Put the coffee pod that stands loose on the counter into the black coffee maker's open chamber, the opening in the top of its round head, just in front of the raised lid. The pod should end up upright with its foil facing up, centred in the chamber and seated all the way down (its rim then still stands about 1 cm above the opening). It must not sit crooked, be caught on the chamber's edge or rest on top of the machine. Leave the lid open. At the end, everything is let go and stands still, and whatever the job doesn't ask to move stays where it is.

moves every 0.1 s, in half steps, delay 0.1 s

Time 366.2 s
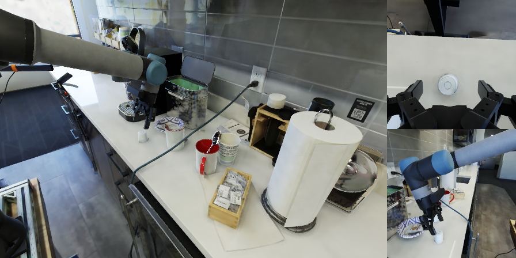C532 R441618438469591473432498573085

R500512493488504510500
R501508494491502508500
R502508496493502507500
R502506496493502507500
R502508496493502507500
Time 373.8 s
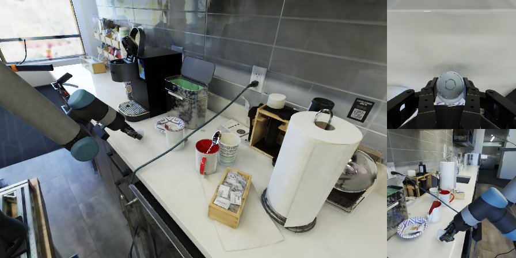C532 R438629434549576543435500576037

R494506499525498472490
R496504500523498476490
R496504500519498478490
R497504499517500479490
R498504501517500479490
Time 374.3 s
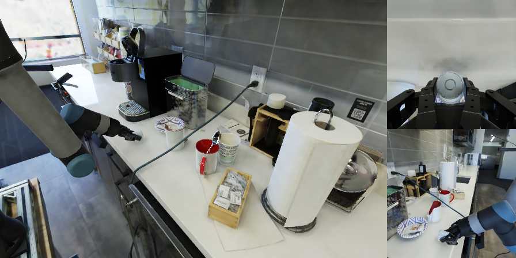C532 R438629434558563551434499575037

R498506501517500479490
R498504501516500480490
R498506501516500480490
R498504501516500480490
R498504501516500480490
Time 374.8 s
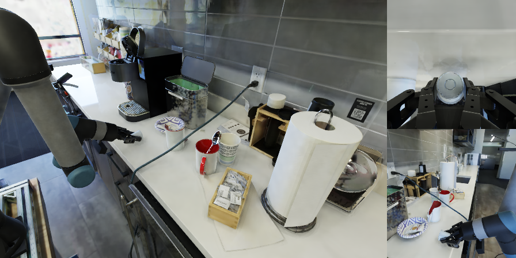C532 R438630434565552556435500576037

R498506501514498484490
R498506501511498488490
R499504503508498490490
R501502502506500494490
hold
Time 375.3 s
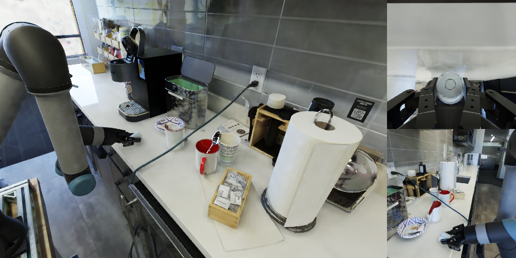C532 R437631434568544559434500575037

hold
R502500503
R502498503
hold
hold
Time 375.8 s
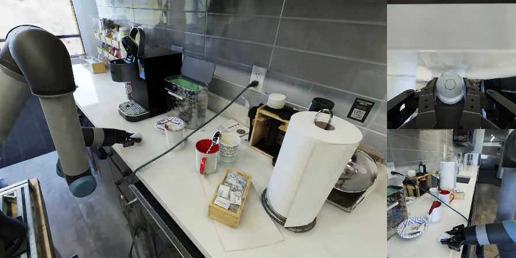C532 R437631434568543559435500576037

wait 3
R500504500
R500506500
R500506500
R500508500
R500506500
R500506500
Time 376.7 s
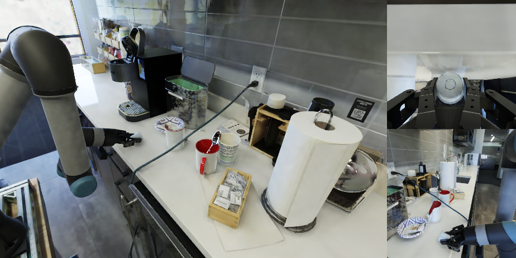C532 R438632434568543559435500576037

R499504498500500500538
R499502498500500500538
R499502498500500500538
R499502498500500500538
R499502498500500500536
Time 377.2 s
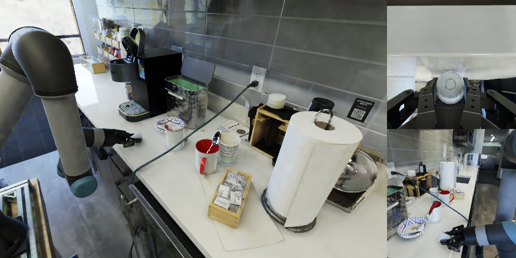C532 R438632434568543559435500576053

R499502498500500500521
R500502500500500500508
hold
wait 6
R500498500494500506500
R500498500489500512500
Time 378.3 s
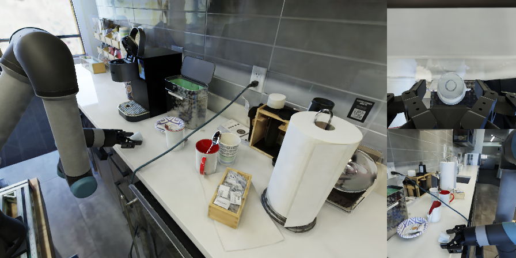C532 R437633434568543559435500576075

R501496502477500524500
R501494502470500534500
R501492502463500543500
R500492500459500548500
R500490500456500550500
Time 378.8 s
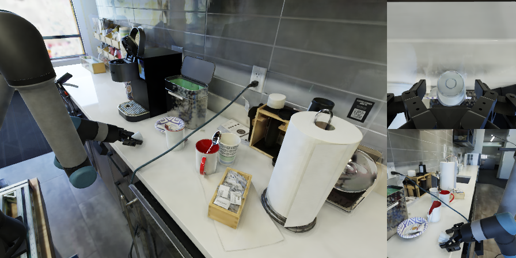C532 R438633435560561552435500576075

R502488499456500550500
R502488499456500550500
R503486501457500552500
R504486500457500552500
R506486501455500553500
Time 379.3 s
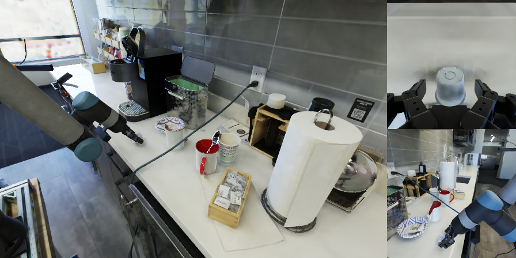C532 R438633435542583536434500575075

R506486501454500551500
R506486501454500551500
R506486501456500550500
R506486501456500550500
R506490501456500550500
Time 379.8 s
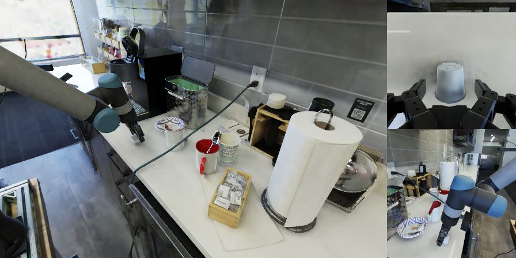C532 R438632436517598515434500575075

R506492501458500549500
R506494501466500539500
R506494501469500537500
R506496501471500533500
R506496501471500533500
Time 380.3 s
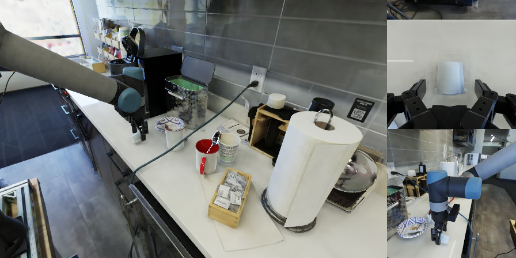C532 R439631436492599493434500575075

R507496503471500533500
R507498503470500534500
R507498503470500534500
R507498503470500534500
R507498503471500536500
